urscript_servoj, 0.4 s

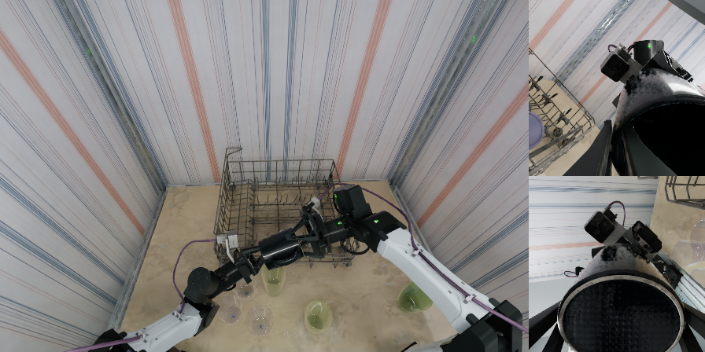R joints 26 87 79 -39 -71 46, 245 -16 329, -20 95 -23, 3 -23 -97, 83. L joints -32 71 20 68 29 -56, 255 52 290, 46 -85 24, -69 -17 71, 9. Camera -57 44 898, 70 2 -72, -1 -100 -3
servoj([0.4477, 1.5118, 1.3865, -0.6817, -1.2396, 0.8054]) # right
rq_move(22) # right
servoj([-0.5514, 1.2433, 0.3568, 1.1827, 0.5088, -0.9704]) # left
rq_move(229) # left

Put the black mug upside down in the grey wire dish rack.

servoj([0.4477, 1.5118, 1.3866, -0.6818, -1.2414, 0.8054]) # right
rq_move(136) # right
servoj([-0.5545, 1.2423, 0.3535, 1.1785, 0.5034, -0.9756]) # left
rq_move(160) # left
